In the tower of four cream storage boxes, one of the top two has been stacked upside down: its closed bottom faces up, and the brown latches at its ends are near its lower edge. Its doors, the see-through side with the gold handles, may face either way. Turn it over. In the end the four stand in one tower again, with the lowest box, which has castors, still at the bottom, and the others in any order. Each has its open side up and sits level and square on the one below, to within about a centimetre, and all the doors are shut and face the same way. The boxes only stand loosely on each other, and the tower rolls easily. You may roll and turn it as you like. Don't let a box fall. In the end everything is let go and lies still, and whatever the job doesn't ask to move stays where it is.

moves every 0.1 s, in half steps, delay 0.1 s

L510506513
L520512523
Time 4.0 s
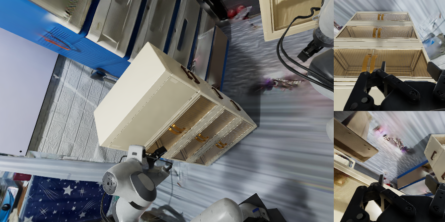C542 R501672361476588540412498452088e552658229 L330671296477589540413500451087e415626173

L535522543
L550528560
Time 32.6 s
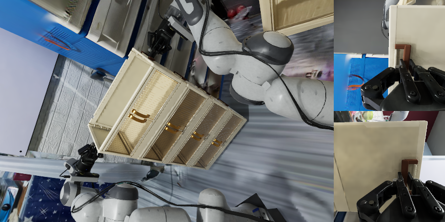C542 R359621393424500435499400501015e465629332 L272622315573498569502600500014e333620234

R486508456501490498490 L537506504498512499490
R489508466502492497490 L530506504497508500490
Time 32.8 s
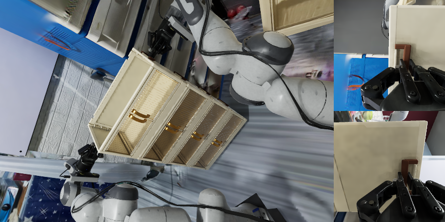C542 R359621393424500435499400501015e465629332 L272622315573498569502600500014e333619234

R494508475502494497490 L523506503497506500490
R500506487502498497490 L513504500497502500490
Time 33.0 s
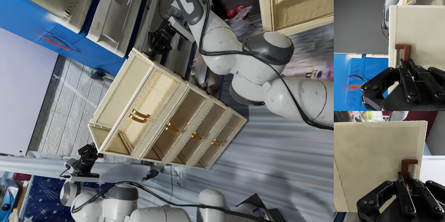C542 R360621393424500435499400501015e465629331 L272622315573498569502600500014e333619234

R506504499502500497490 L502502497497500500490
R506504499502500497536 L502502497497500500535
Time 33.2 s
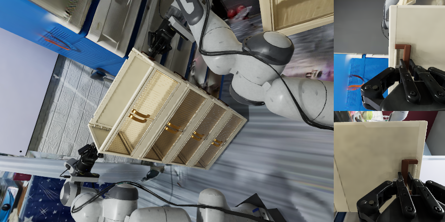C542 R360621393424500435499400501015e465629331 L272622315572498569502600500014e333619234

R506504499502500497536 L502502497497500500536
R506504499502500497535 L502502497497500500535
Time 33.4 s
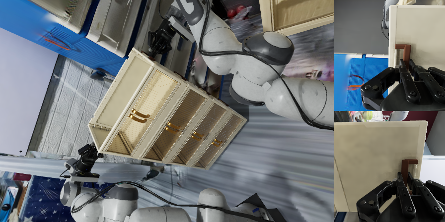C542 R360622393424500435499400501020e465629331 L272622315572498569502600500019e333619234

R506500499502500497525 L502504497498500499526
R506498499504500498516 L501506496498500499517
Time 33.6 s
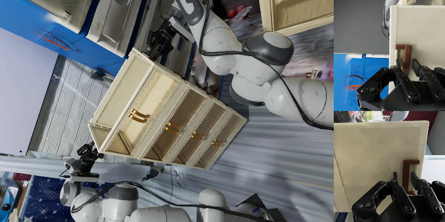C542 R360622393424500435498400502044e465629331 L273621316572499569502600500042e333619234

R506498502503500500507 L499506494498500499508
R504498501 L497504495
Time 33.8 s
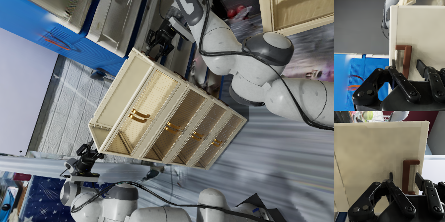C542 R360622393423501436498400501050e465628331 L273622316572498569502600500050e334619234

L497504495
L498502496
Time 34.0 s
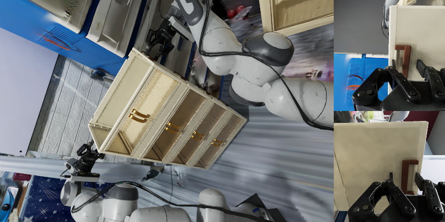C542 R360622393423501436498400500050e465628331 L273622316572498569503600500050e334619234

hold
hold
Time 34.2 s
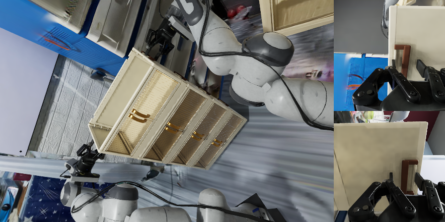C542 R360622393423501436498400500050e465628331 L272622315572498569503600500050e334619234

hold
hold
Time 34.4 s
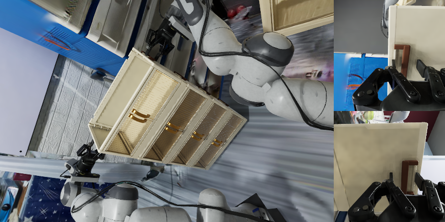C542 R360622393424501436498400500050e465628331 L272622315572499569503600499050e334619234

R514500514 L487498484
R525498523 L477500474
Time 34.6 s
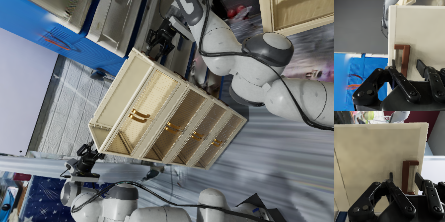C542 R360622393424502435498400500050e465628331 L272622315572499569502600499050e334619234

R530496529 L471498469
R526506526 L469498468
